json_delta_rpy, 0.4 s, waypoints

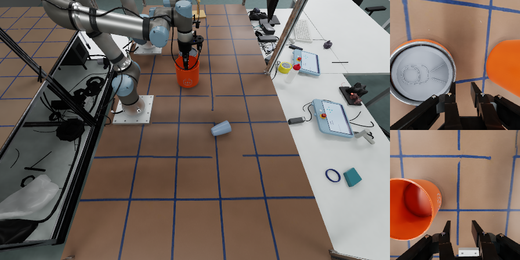R 371 -242 257, 0 0 -100, 1 -100 0, 36. L 368 145 140, 0 -32 -95, 0 -95 32, 27. Camera 418 -1071 911, 0 50 -87, 100 -1 0

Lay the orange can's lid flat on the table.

{"right": {"position": {"x": 0.4, "y": -0.2, "z": 0.2}, "rotation": {"roll": 0.0, "pitch": 0.1, "yaw": 0.1}, "grip": 0.40}, "left": {"position": {"x": -0.3, "y": 0.4, "z": 17.0}, "rotation": {"roll": -0.1, "pitch": -0.3, "yaw": 0.0}, "grip": 0.30}}
